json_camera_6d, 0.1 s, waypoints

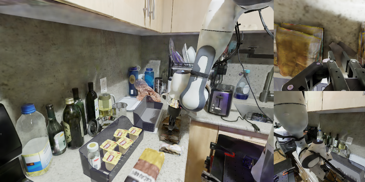R 189 218 817, -6 89 45, -30 41 -86, 18. Camera 487, 1 -95 -31
{"arm": {"position": [0.189, 0.218, 0.817], "rotation": [0.951, 0.190, -0.245, -0.304, 0.414, -0.858], "gripper": 0.018}}

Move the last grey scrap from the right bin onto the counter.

{"arm": {"position": [0.191, 0.221, 0.814], "rotation": [0.940, 0.192, -0.281, -0.336, 0.400, -0.853], "gripper": 0.039}}
